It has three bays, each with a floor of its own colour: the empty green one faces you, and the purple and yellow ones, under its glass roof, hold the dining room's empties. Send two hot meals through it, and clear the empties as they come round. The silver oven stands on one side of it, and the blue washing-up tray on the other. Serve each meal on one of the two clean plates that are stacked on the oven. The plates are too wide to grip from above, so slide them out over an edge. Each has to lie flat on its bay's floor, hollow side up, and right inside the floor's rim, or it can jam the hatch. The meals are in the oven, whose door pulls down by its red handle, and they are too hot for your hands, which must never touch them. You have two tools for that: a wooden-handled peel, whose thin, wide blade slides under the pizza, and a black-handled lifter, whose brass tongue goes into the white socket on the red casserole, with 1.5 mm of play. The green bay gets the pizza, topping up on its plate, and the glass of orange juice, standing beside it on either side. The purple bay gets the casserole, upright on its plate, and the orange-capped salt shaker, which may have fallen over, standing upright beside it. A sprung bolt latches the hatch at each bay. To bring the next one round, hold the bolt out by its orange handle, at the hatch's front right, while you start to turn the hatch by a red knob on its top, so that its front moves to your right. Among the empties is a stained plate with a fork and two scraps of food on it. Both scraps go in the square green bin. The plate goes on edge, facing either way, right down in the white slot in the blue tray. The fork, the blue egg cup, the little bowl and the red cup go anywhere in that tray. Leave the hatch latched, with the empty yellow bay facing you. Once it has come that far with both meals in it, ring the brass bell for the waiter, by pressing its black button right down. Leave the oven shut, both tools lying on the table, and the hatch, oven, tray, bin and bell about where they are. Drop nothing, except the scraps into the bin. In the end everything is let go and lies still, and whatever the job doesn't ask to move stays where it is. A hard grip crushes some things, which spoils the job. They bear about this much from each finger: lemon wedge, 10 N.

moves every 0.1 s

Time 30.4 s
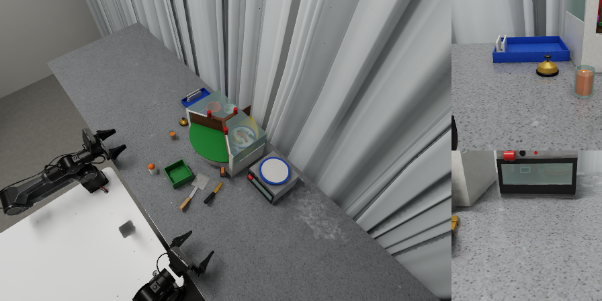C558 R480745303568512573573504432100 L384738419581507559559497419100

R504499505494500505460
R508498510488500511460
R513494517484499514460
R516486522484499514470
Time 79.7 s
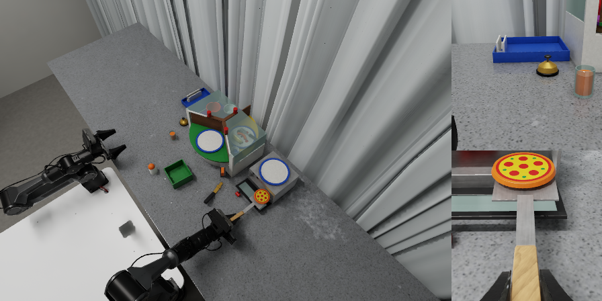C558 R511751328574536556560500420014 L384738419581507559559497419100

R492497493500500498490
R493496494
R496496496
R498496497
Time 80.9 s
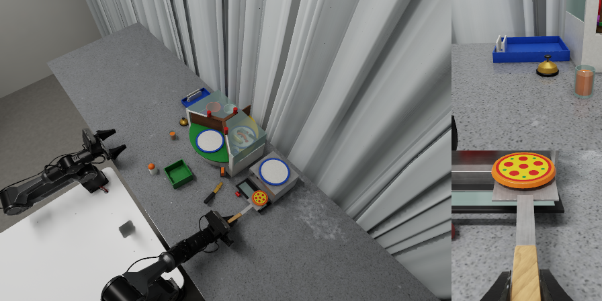C558 R509751326575535556560499420014 L384738419581507559559497419100

hold
hold
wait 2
R489490503500494501490
R477480505499489502490
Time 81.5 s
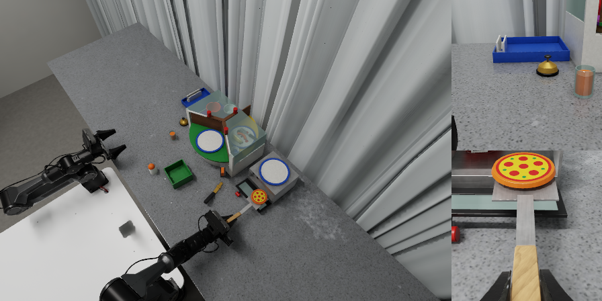C558 R508748327573534559563499422014 L384738419581507559559497419100

R467474507498485503490
R465473508497484503490
R464473510497484503490
R463473513497483503490
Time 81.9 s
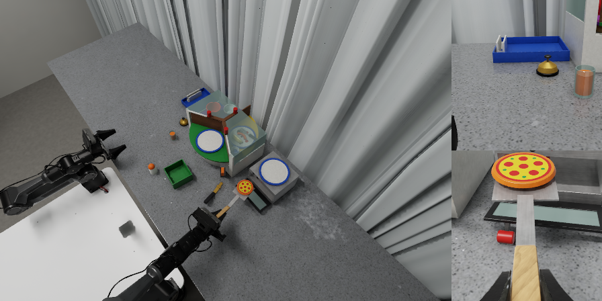C558 R498739329562536570575500434014 L384738419581507559559497419100

R462474517496483504490
R461475520496483504490
R463479524496483504490
R466483527497485504490
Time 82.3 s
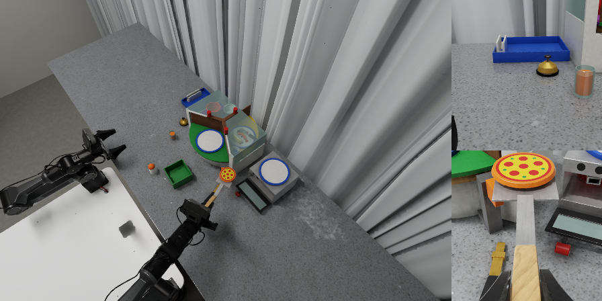C558 R487729336547538580587499450014 L384738419581507559559497419100

R475488523498489504490
R478492528497491504490
R479495533496491504490
R482496531497492504490
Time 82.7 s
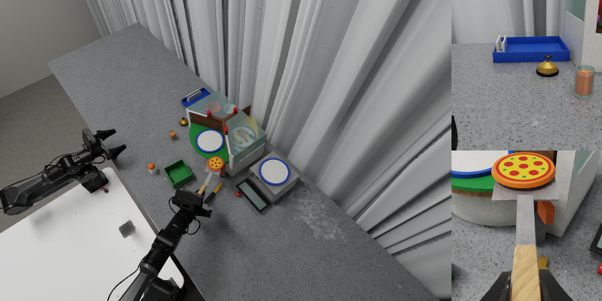C558 R480725345536540584592498461014 L384738419581507559559497419100

R486497534497493504490
R488497538497494504490
R490498534498495504490
R492499536499496504490
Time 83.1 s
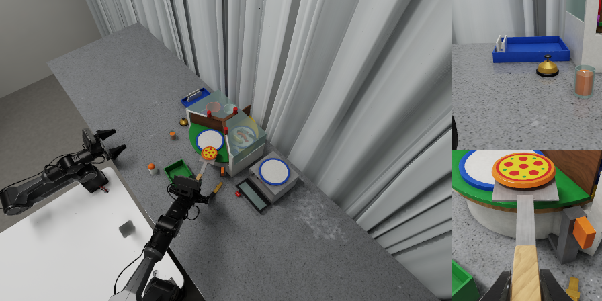C558 R477724356530543585595499467014 L384738419581507559559497419100

R494499539498496503490
R496497535499497502490
R498497533
R500498532499499502490
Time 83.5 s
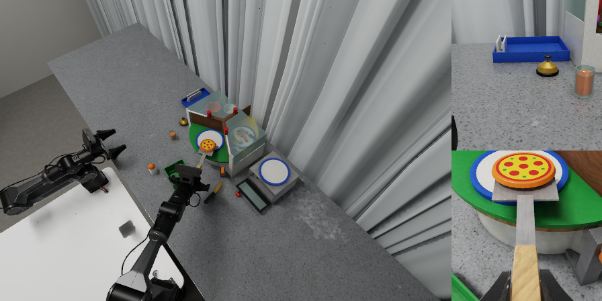C558 R476726367526547584596499471014 L384738419581507559559497419100

R503499531
R504499528499500502490
R503497519495500503490
R501493512492500504490
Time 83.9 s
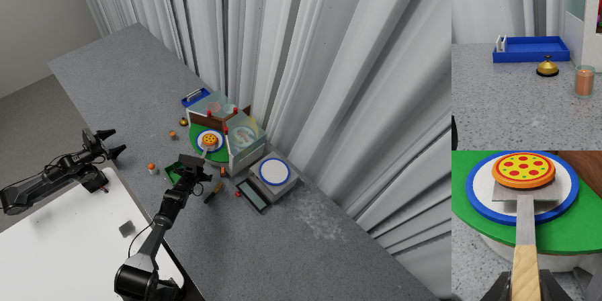C558 R478727376526550582596499471014 L384738419581507559559497419100

R499486505488500505490
R497481502486500507490
R496478500484500507490
R495478498484500507490
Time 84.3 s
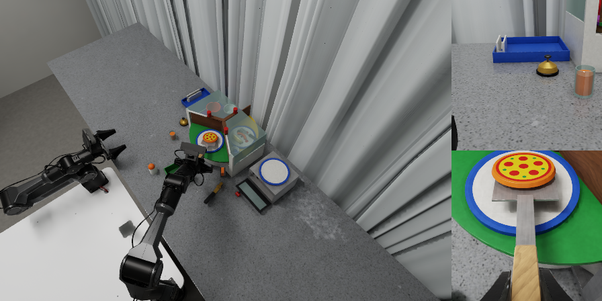C558 R479721379524563574596499471014 L384738419581507559559497419100

R493484491486499506490
R491489484490499505490
R489494478493499504490
R489495476496499504490
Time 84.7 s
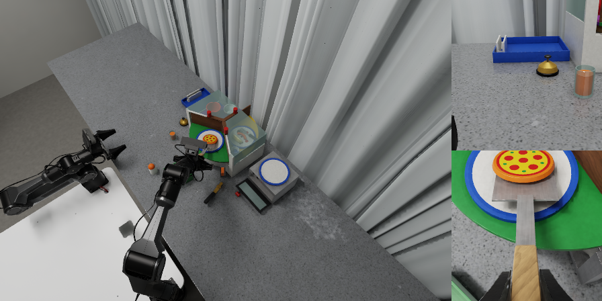C558 R478718377522571566596498471014 L384738419581507559559497419100

R488494474497499503490
R487495472497499503490
R488497471497499503490
R488499471496499504490
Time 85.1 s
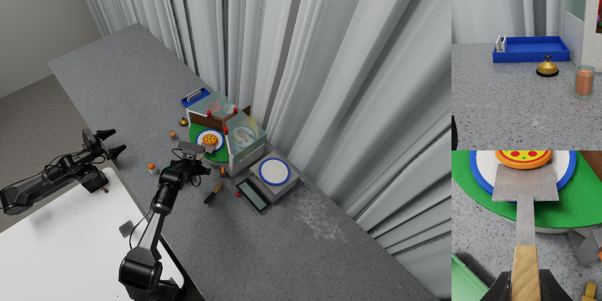C558 R476717371521572566596498471014 L384738419581507559559497419100

R490499478497499503490
R491499479498499503490
R491500480498500503490
R491500481498500503490
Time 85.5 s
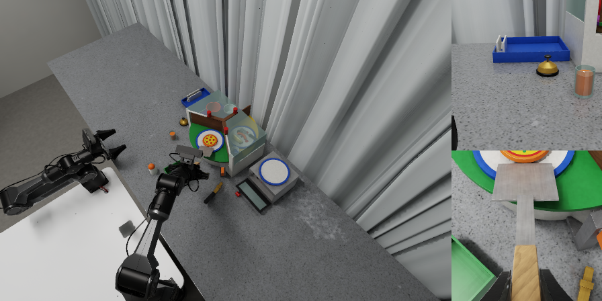C558 R475716366521573565596498471014 L384738419581507559559497419100

R492500483499500503490
R492501484500500502490
R493502484
R494500485502500501490
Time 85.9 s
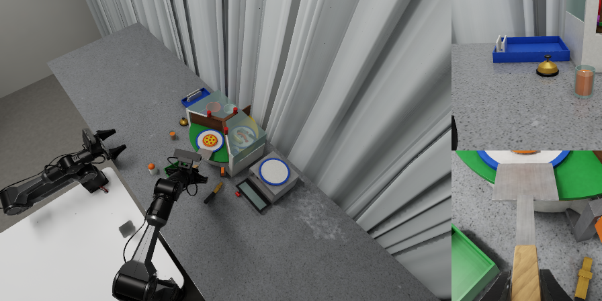C558 R474716363521572566596498471014 L384738419581507559559497419100

R495500487503500500490
R495500490
R496500493
R496500495
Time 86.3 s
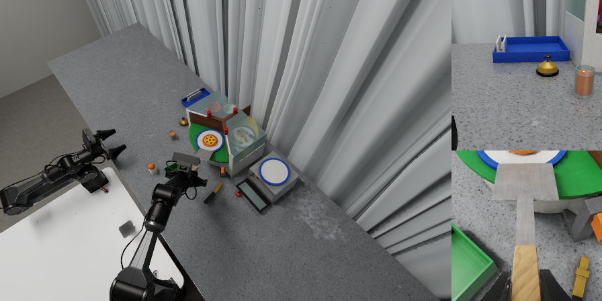C558 R474716361522570568596497471014 L384738419581507559559497419100

R496501495
R496501495
R496501495
R496501496
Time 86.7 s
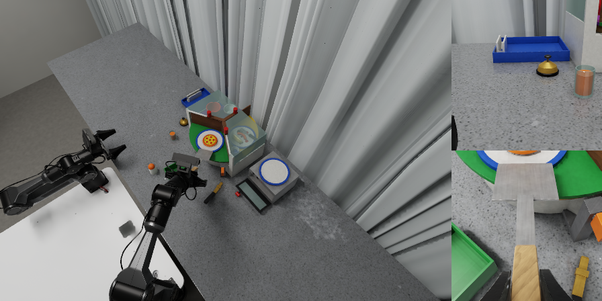C558 R474716360522569568596497471014 L384738419581507559559497419100

R497502497
R497503498
R498503498
R499502499
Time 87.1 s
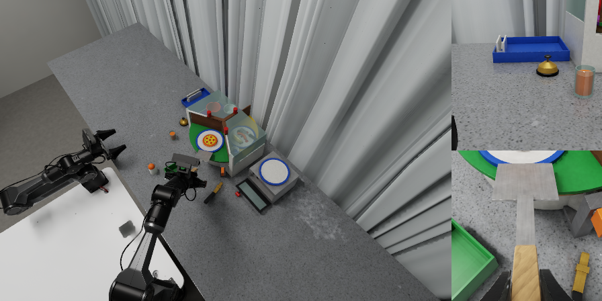C558 R473716360522570568596498471014 L384738419581507559559497419100

hold
hold
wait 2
R497497489501500501490
R493495478503500503490
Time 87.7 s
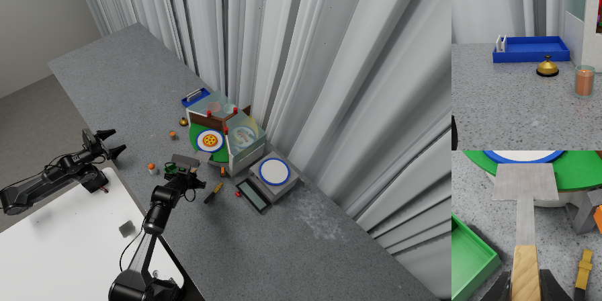C558 R472716358521570568596500471014 L384738419581507559559497419100

R492500473510501505490
R495507474517502506490
R498512478522504506490
R500511481524506505490
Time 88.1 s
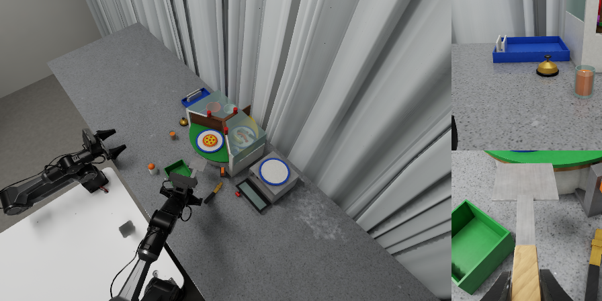C558 R469720347518560578595512470014 L384738419581507559559497419100

R502510482525508504490
R503510482524509503490
R505512483523510502490
R508515483522511502490
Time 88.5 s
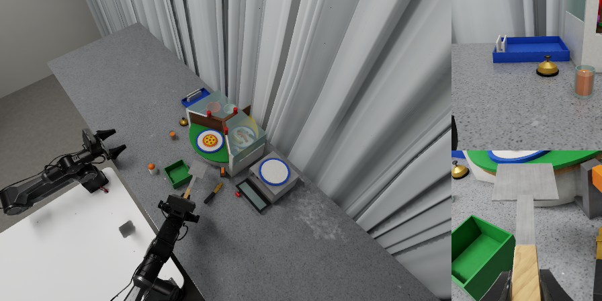C558 R467727339523539589591524466014 L384738419581507559559497419100

R507520486519512501490
R505524488517511501490
R503530496509510498490
R502535503501510496490
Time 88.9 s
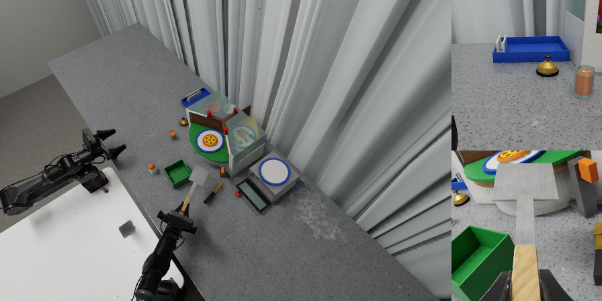C558 R465736335530523593587533464014 L384738419581507559559497419100

R506526504496509495490
R504529511489508492490
R495533518484504489490
R492528517486501489490
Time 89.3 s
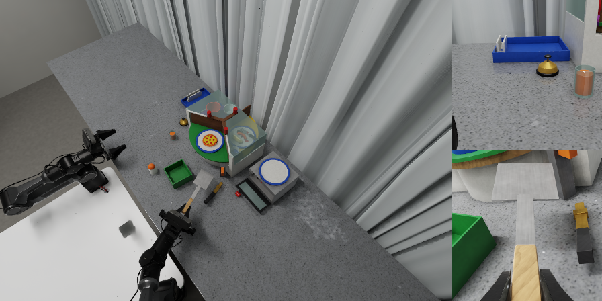C558 R465745337539530587585526453014 L384738419581507559559497419100

R490525520486500488490
R489523522486500487490
R489519522487499487490
R491519518490500488490
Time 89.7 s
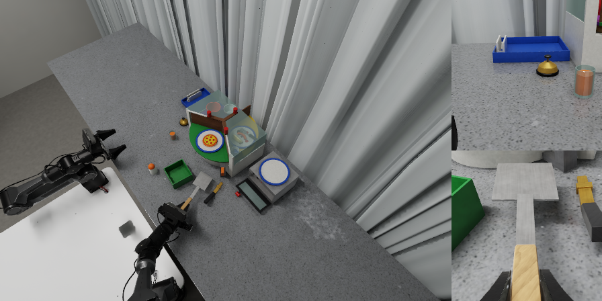C558 R463752342544539581585511448014 L384738419581507559559497419100

R493518515492499488490
R494516513494499489490
R495512512495499491490
R495508511497499493490
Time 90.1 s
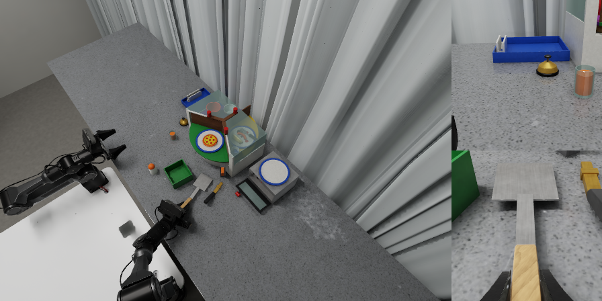C558 R462757344548542577584501446014 L384738419581507559559497419100

R496507509498498494490
R498507507499498495490
R499507506500498495490
R498506505500497495490
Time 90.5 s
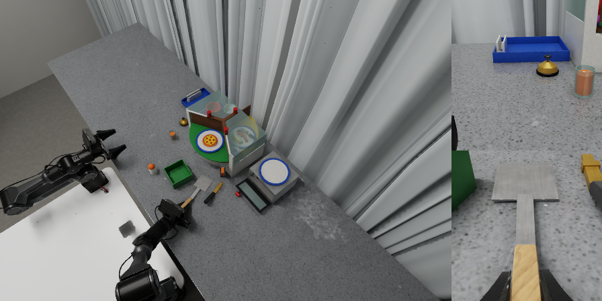C558 R462759345550542576583501444014 L384738419581507559559497419100

R498506504500498496490
R499506504500499498490
R499505503500498497490
R498505503499497497490
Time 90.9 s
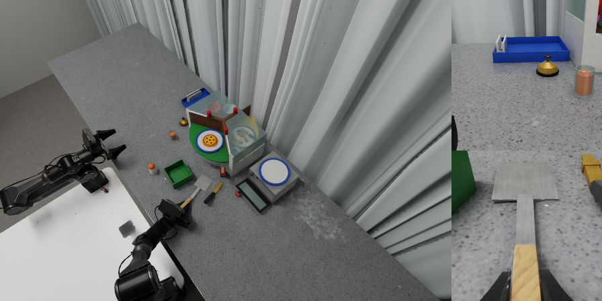C558 R462760345551541576582503443014 L384738419581507559559497419100

R498505503498497496490
R498505502498497496490
R498505502498497496490
R498504502498497497490
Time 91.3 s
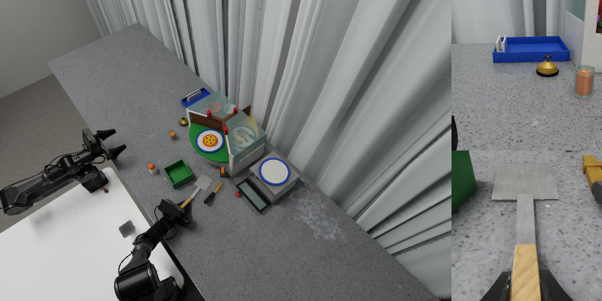C558 R462760346551540576583501444014 L384738419581507559559497419100

R498503501498498498490
R498502500
R499502500
R500502500
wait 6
R499501500500499500519
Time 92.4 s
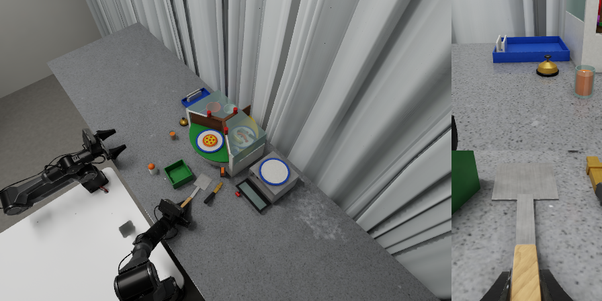C558 R461760346550540576584499445015 L384738419581507559559497419100

R499501500500499500519
R500501500500500500514
R502496500
R502496500
R502496500
R502496500
